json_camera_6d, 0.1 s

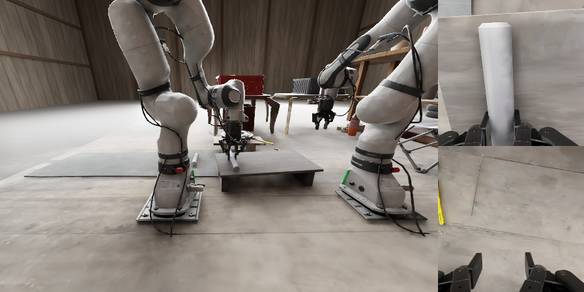R 623 -110 1021, 0 94 33, 98 -6 16, 55. L 63 58 811, -4 99 14, 99 2 11, 29. Camera 436, 0 -94 -33
{"right": {"position": [0.623, -0.110, 1.021], "rotation": [-0.174, -0.326, 0.929, 0.985, -0.059, 0.163], "gripper": 0.055}, "left": {"position": [0.063, 0.058, 0.811], "rotation": [-0.106, -0.147, 0.983, 0.994, 0.021, 0.111], "gripper": 0.029}}

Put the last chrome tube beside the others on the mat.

{"right": {"position": [0.623, -0.110, 1.021], "rotation": [-0.173, -0.325, 0.930, 0.985, -0.059, 0.163], "gripper": 0.055}, "left": {"position": [0.063, 0.047, 0.807], "rotation": [-0.108, -0.148, 0.983, 0.993, 0.021, 0.112], "gripper": 0.000}}
